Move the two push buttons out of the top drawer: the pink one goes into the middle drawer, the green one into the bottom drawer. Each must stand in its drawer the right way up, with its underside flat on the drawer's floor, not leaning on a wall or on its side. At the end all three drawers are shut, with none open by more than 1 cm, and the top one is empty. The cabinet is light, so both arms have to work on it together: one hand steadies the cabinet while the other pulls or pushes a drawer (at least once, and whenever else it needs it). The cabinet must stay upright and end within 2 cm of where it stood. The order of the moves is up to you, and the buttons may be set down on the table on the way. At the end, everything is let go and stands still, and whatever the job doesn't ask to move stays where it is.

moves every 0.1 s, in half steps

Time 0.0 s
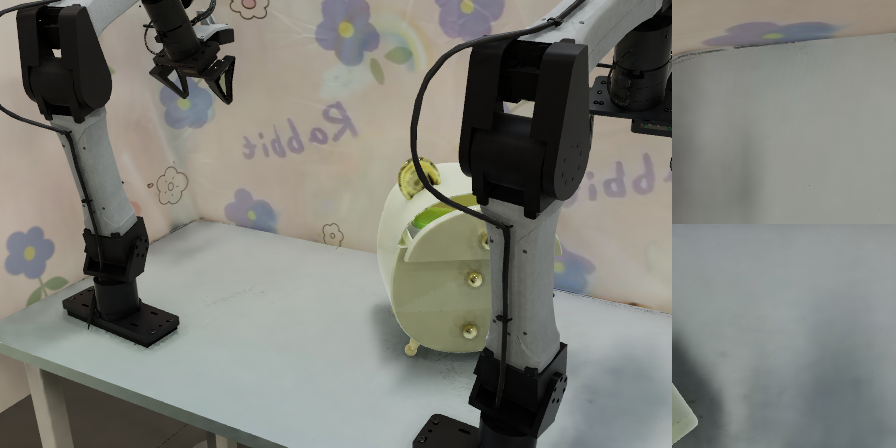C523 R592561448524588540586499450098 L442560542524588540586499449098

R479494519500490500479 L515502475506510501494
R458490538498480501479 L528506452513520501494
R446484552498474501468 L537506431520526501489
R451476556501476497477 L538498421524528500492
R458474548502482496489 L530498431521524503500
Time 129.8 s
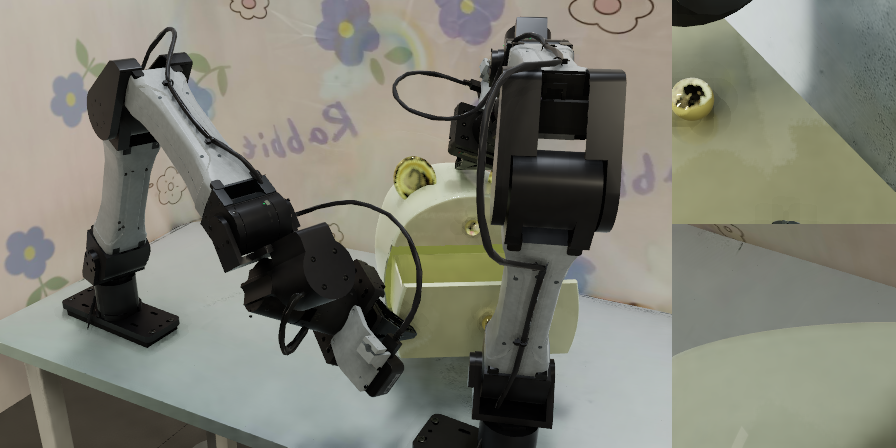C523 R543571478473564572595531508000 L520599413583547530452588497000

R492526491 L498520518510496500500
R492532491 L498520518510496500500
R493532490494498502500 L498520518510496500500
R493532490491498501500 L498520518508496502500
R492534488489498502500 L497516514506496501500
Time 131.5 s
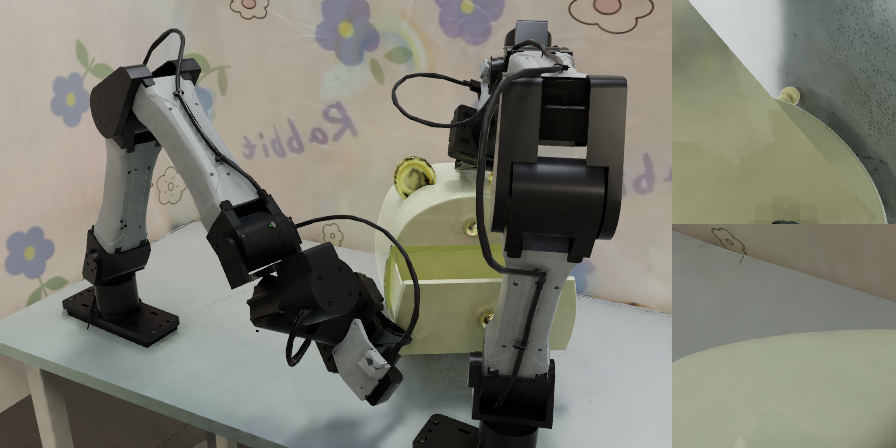C523 R543571478473561574595530509000 L520606421582546535451587499000

R493532490489498502500 L499468562
R493532490489498502500 L499468566
R493532490488498503500 L500468568
R493532490488498503500 L499468566
R493532490488498503500 L499468544
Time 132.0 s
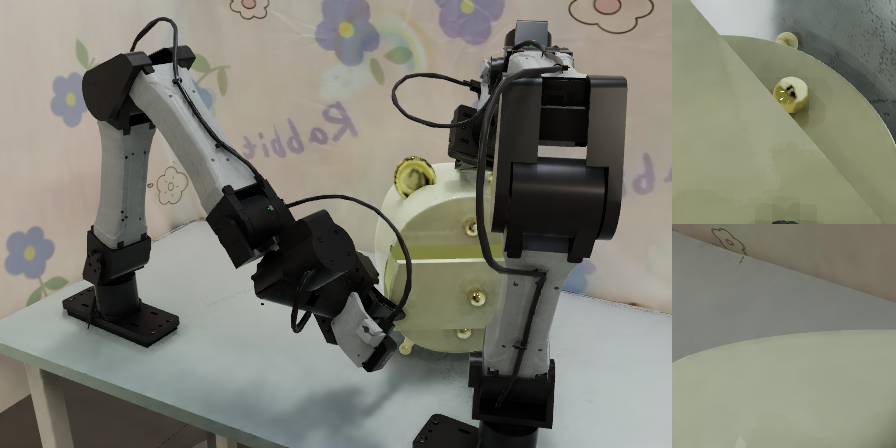C523 R543571478473561574595530509000 L520606435581547536451587498000

R493532490488498503500 L500468539
R492532491488498503500 L501470533498506497500
R493532490488498503500 L500472536
R493532490488498503500 L500472529
R493532490488498503500 L500472522
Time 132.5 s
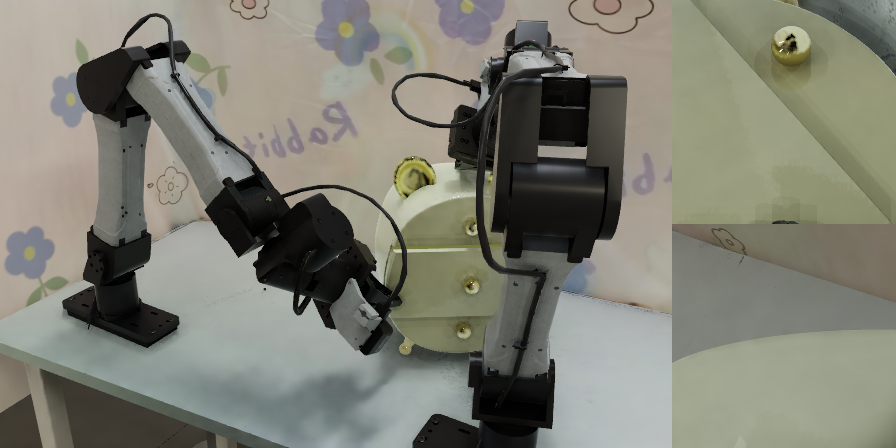C523 R543571478473561574595530509000 L519606442581547535450587499000

R493532490488498503500 L502470518
R493532490488498503500 L501470519
R493532490488498503500 L501470516
R493532490488498503500 L501470516
R493532490488498503500 L503472515497502495500
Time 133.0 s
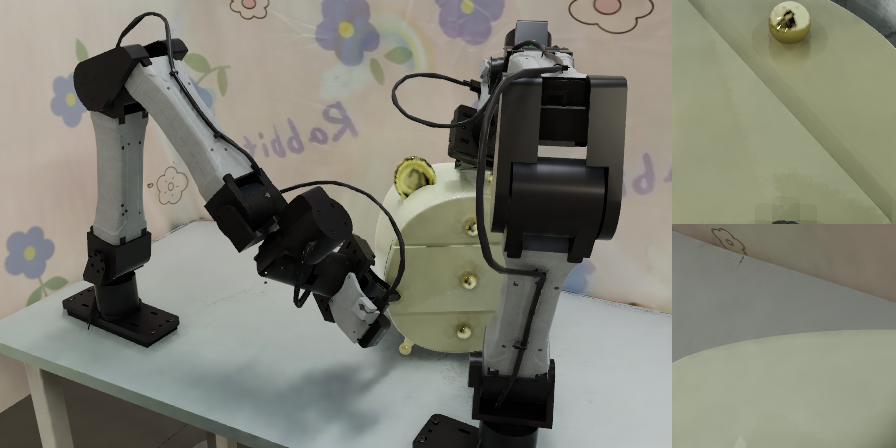C523 R543571478473561574595530509000 L519606446581547535450586500000

R493532490488498503500 L501472516
R493532490488498503500 L502470511497502495500
R493532490488498503500 L502472506497502495500
R493532490488498503500 L502472506498502494500
R493532490488498503500 L502472506498502494500
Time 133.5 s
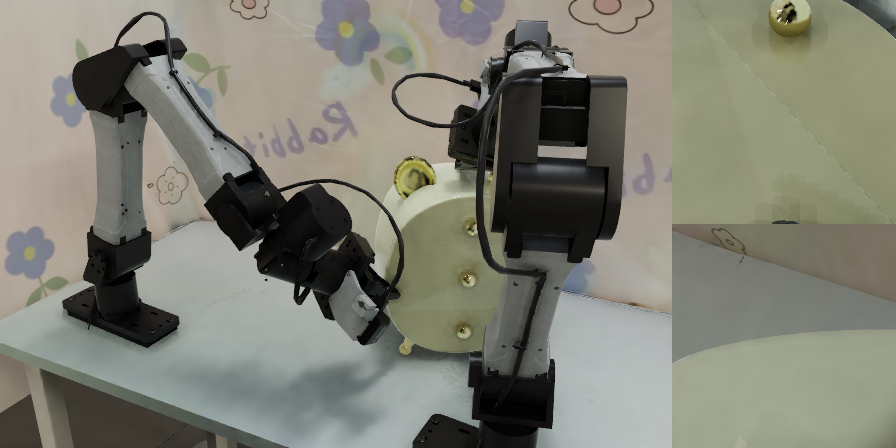C523 R543571478473561574595530509000 L519606447581547534450586500000

R493532490488498503500 L502472506
R493532490488498503500 L502472506
R493532490488498503500 L502474506
R493532490488498503500 L502482506
R493528493489498502500 L502490506
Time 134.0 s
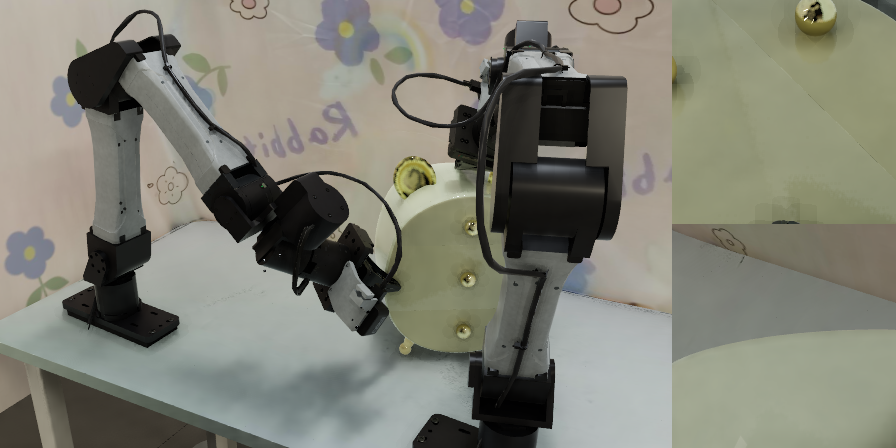C523 R543571478473561574595530509000 L519603447583546532451587499000

R493528493489498502500 L502496506
R493528490489498502500 L502496506
R493528490489498502500 L502496506
R493528490489498502500 L501496504
R494528492489498502500 L501496504
R493528493489498502500 L489492483500496500506
R493528493489498502500 L478488461500496500506
R493502490489498502506 L454480451498496497535
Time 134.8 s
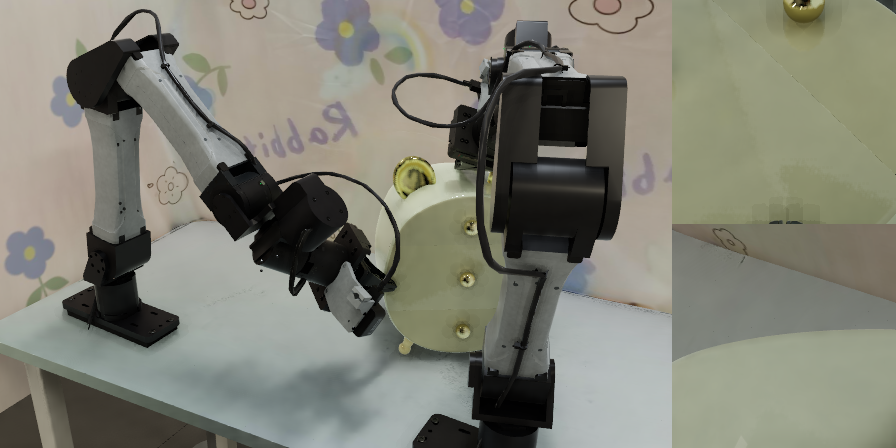C523 R543571478473561574595531509000 L517602447581547536449586501011

R493474490489498502506 L440472444495498493533
R493462493493498500506 L443474442490502492515
R497438502500500500530 L442476447488504493540
R498420504506500498529 L442486455489504495540
R500408510511500498513 L441490456491506497520
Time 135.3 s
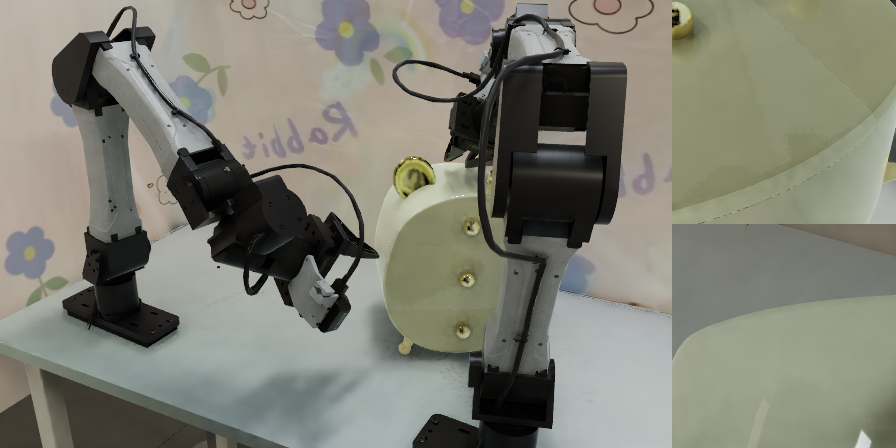C523 R542567476471568567594534506030 L506596442582544538452588501074

R501410512515500497500 L448498460490504500500
R501422509512500497540 L457506466491504501523
R499432506512500497540 L466508468491504501523
R499438506512500497540 L472504466490506500511
R499442506512500497529 L475504466491506501500
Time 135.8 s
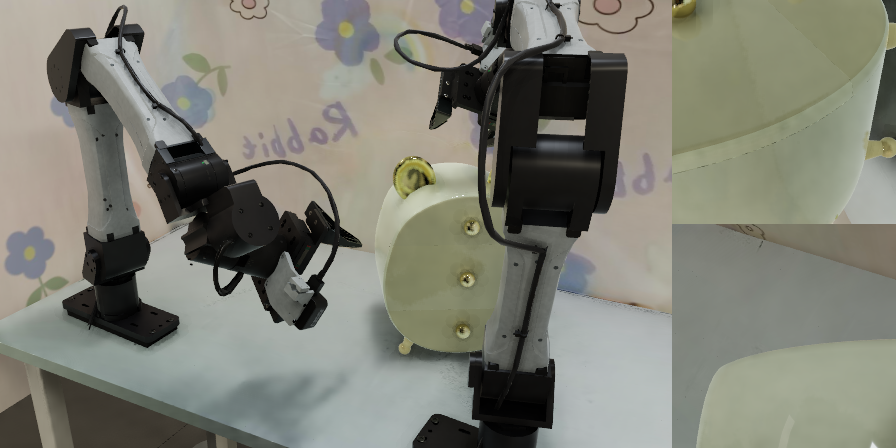C523 R542559477471568568594533507087 L499595440582543538453588500098

R501446504511500498516 L476506468492508503500
R499446503511500498500 L477508467494508502500
R499446503511500498500 L477506467494508502500
R499446503512500497500 L477508470495508503500
R499454503512500497500 L482510471493508505500
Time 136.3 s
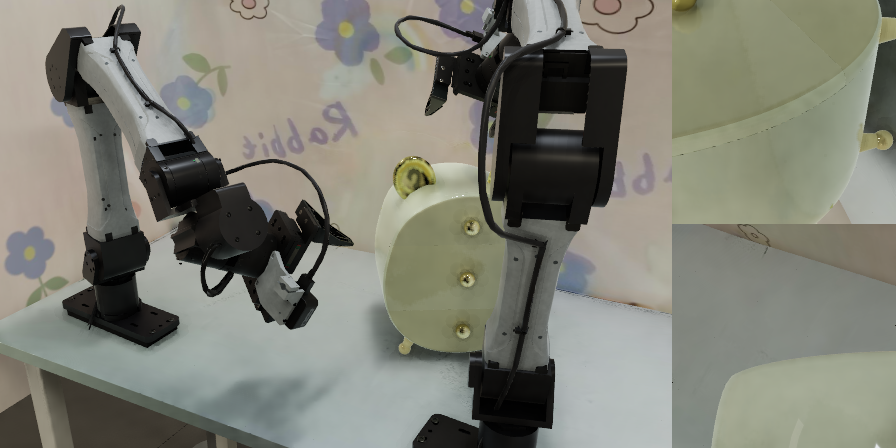C523 R543555477471568568594533507097 L497594440582543538454589500098

R499462503511500498500 L485508471493508505500
R499466503511500498500 L487510470495508503500
R499466503511500498500 L489510469495508503500
R499464503511500498500 L489510469495508503500
R499464503511500498500 L490510471495508503500
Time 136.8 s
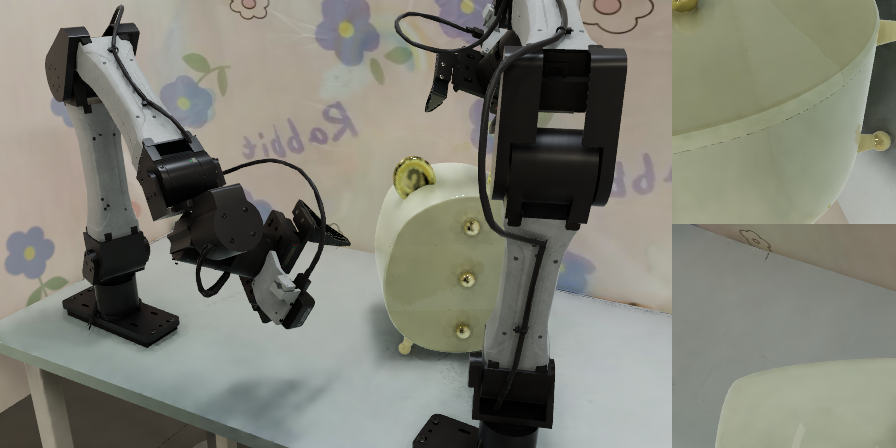C523 R543553477471567569594533507097 L496594439582543537454589499098

R498472501509500499500 L493510476496508505500
R499484498 L496510483496506505500
R499490498 L498508487498504504500
R499492498 L499506491
R499494498 L501504494
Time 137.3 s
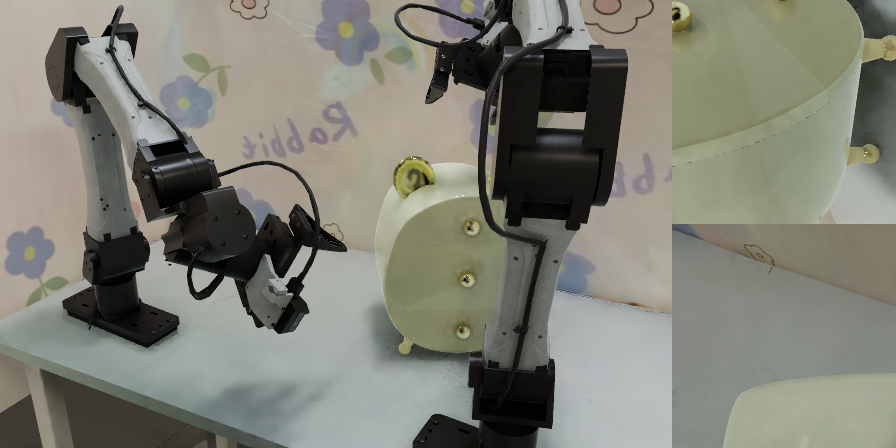C523 R543551477472565570594532508097 L495595437583545534453588499098

R499496498 L502504496
R499496498 L503502498
R499496498
hold
hold
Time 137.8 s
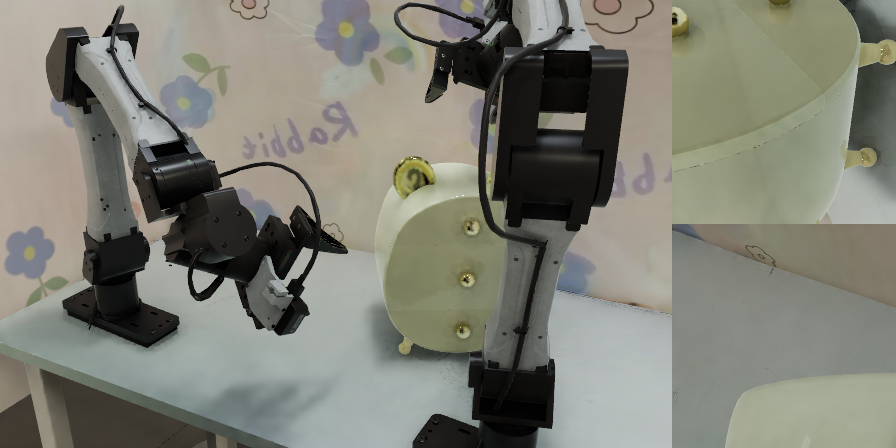C523 R542551477471565571594532508097 L495595436582545534452588499098

hold
hold
hold
hold
hold
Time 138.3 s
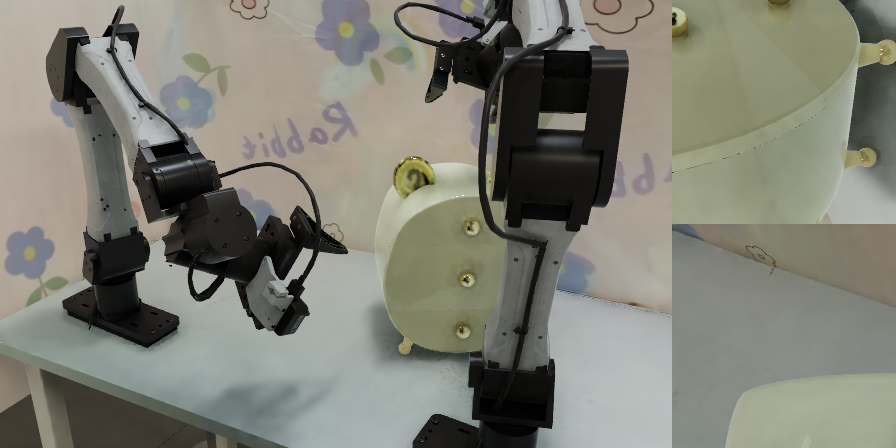C523 R542551477471565571594532509097 L495595436582545534452588499098

hold
hold
hold
hold
hold
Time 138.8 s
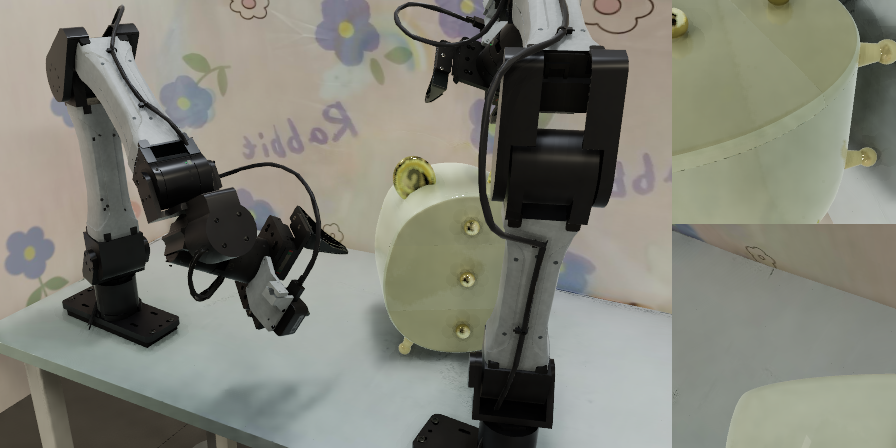C523 R542551477471565571594532509097 L495595436582545534452588499098

hold
hold
hold
hold
hold
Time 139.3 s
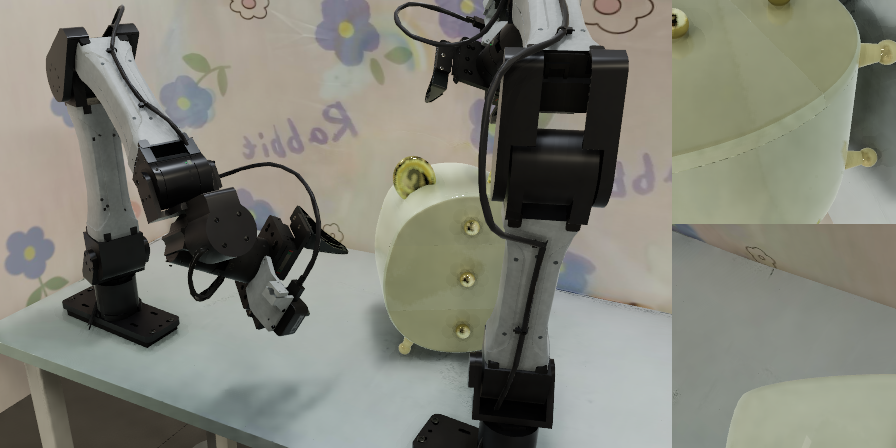C523 R542551477471565571594532508097 L495595436582545534452588499098

done
